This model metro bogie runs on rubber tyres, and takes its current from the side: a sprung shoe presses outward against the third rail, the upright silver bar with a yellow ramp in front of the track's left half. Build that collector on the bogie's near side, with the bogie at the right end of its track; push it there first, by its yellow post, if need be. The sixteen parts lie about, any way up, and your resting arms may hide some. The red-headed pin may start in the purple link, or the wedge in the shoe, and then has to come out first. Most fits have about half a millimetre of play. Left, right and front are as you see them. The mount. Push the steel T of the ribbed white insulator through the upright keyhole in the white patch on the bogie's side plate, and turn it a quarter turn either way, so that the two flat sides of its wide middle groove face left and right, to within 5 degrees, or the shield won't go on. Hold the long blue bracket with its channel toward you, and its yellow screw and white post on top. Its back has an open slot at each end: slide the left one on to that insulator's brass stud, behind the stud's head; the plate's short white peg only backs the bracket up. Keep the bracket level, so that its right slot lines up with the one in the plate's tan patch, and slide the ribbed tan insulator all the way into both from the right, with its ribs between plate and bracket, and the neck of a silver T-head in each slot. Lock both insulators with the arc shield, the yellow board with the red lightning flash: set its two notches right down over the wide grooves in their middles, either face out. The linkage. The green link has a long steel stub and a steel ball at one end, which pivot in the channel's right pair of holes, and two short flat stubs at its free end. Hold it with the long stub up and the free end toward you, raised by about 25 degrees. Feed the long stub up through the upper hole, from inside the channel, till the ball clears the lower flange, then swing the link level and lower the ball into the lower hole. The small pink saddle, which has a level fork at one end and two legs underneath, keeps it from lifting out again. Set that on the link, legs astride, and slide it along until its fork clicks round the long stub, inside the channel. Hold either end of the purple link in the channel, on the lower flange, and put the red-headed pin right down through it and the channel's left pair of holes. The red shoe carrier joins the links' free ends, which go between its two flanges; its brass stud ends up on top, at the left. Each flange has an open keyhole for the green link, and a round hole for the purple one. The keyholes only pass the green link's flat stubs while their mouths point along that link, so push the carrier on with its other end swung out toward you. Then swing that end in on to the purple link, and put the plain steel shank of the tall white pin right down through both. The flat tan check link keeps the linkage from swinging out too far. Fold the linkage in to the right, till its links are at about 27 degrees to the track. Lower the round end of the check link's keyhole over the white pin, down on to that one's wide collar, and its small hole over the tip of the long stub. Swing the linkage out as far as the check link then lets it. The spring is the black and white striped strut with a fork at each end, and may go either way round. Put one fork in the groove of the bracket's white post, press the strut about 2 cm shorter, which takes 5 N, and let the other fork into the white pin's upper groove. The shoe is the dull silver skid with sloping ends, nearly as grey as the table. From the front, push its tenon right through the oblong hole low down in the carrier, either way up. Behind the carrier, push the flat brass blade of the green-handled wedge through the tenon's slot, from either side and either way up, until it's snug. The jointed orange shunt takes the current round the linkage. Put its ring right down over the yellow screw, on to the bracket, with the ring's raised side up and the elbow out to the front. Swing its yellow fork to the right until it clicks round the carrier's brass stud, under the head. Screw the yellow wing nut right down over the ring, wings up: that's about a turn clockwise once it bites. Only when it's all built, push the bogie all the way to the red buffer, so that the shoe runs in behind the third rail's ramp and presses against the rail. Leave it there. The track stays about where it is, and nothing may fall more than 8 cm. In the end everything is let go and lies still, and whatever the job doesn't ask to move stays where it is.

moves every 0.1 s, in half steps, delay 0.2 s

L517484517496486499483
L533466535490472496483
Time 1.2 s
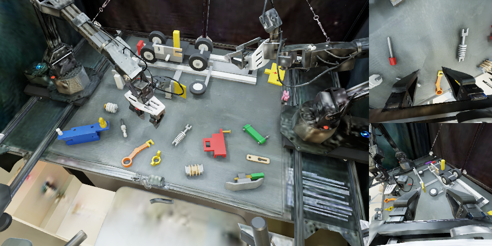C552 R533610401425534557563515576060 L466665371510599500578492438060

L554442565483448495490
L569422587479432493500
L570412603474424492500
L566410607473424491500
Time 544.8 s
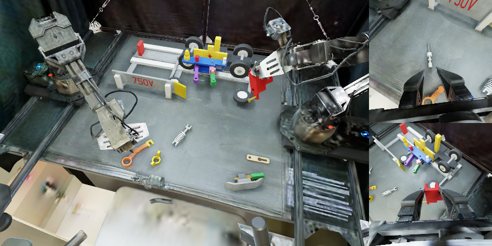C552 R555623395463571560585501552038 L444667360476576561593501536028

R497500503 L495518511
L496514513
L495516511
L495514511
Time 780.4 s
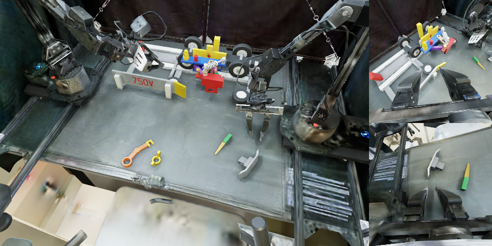C552 R558665355493564423405520526021 L475630414570557543552500415045

R511494477491496495500
R509494476491496495500
R508494477490496496500
R508494477490496496500
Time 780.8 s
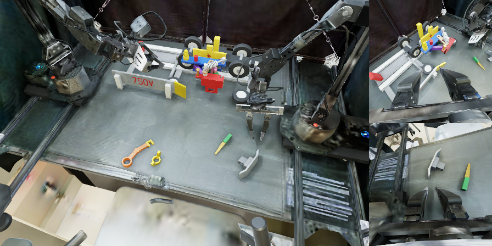C552 R559665354493564423405520525021 L475630414570557543552500415045

R508492477491496497500
R508492477491498497500
R508492477493498496500
R507492479493498496500
R507494479491496497500
R508494477491496497500
R508494477491496497500
R508494477491496497500
R511486471487496493500
R515480464484494490500
R513488460487494490500
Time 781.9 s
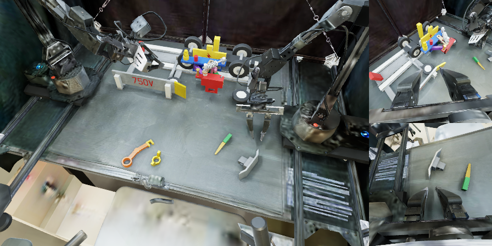C552 R559665354494562422405521525021 L475630414570557543552500415045

R510496460488494492500
R510502460490496493500
R510506460490496493500
R515506459490496493500
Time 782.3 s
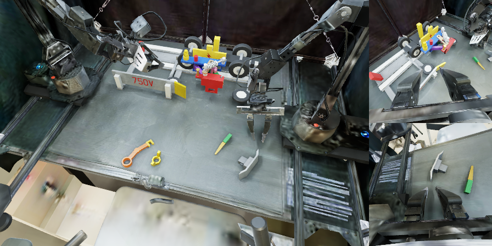C552 R559665352496561421406524524021 L475630414570557543552500415045

R515500464490496493500
R512496473491498495500
R511492480491500497500
R509492481491500497500
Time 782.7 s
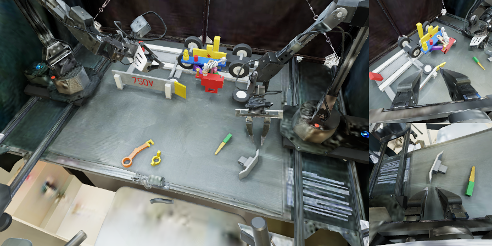C552 R558666350496561421406524524021 L475630414570557543552500415045

R509492479491500497500
R511492477491498497500
R512492476493498496500
R512492476493498496500
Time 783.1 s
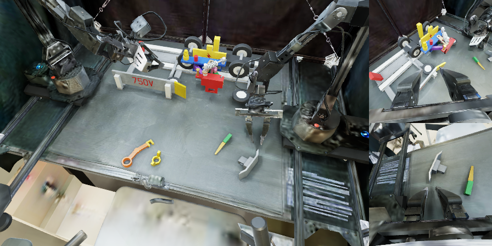C552 R558666351495561421406523525021 L475630414570557543552500415045

R512492476493498496500
R514494474491498495500
R515492476491498495500
R515492476491498495500
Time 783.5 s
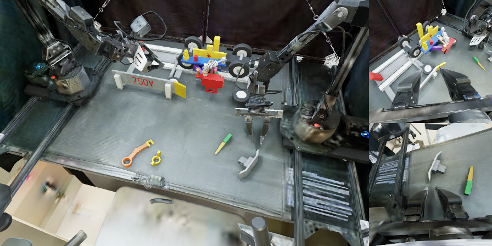C552 R558666351494561421406523525021 L475630414570557543552500415045

R514492474491498495500
R515492473490498496500
R516494474491496495500
R512492476490498496500
R512492476491498495500
R514492474491496495500
R511492480491496497500
R505492486494496500500
R503492489
R501492487494498500500
R502492486494496500500
R502492483494496500500
R504492482494496500500
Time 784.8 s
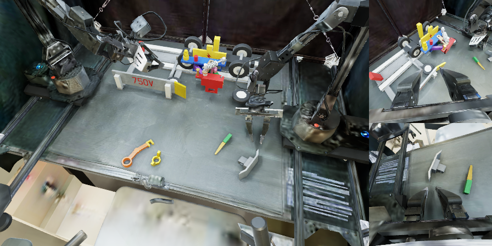C552 R558666352494562422406522525021 L475630414570557543552500415045

R504492482493498499500
R504492482493498499500
R504492482493498499500
R504492482493498499500
R504492482493496499500
R504492482493496499500
R504492482493498499500
R505492480493498499500
R505492480493498499500
R504492482493496499500
R511494474491496495500
R518496467490494493500
R523498464488492492500
R522498466488494492500
R519496468490494493500
R516494471491494495500
R512494476493496496500
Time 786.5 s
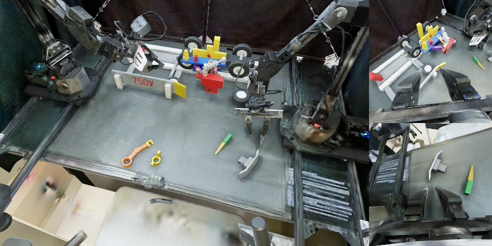C552 R558666351495562422406523524021 L475630414570557543552500415045

R508492480491498497500
R504490484493500499500
R501490487494500500500
R500490486
R502490483493498499500
R505490480493498499500
R504492482493498499500
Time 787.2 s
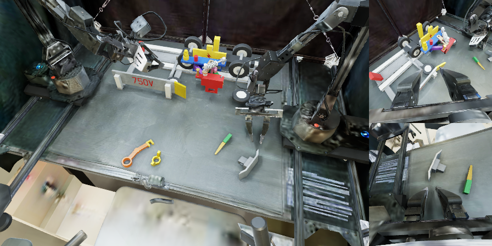C552 R558666352494562422406522525021 L475630414570557543552500415045

R505490480493498499500
R505492480493496499500
R504492482493498499500
R505492480491498497500
R505492480491498497500
R505492480493498499500
R505492480493496499500
R505492480491498497500
R505492480491496497500
R505492480491496497500
R513494471491494495500
R520498467490494493500
R525498463488492492500
R523498464488492492500
R520496467490494493500
R518496470490494493500
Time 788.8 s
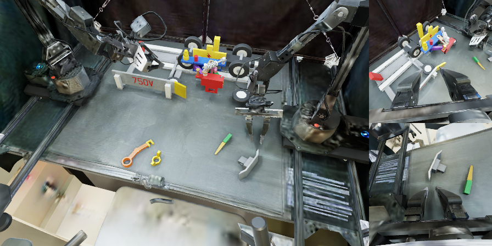C552 R558666351495562422405522524021 L475630414570557543552500415045

R512494476491496495500
R508492480493498496500
R505490483493498499500
R500490489494500500500
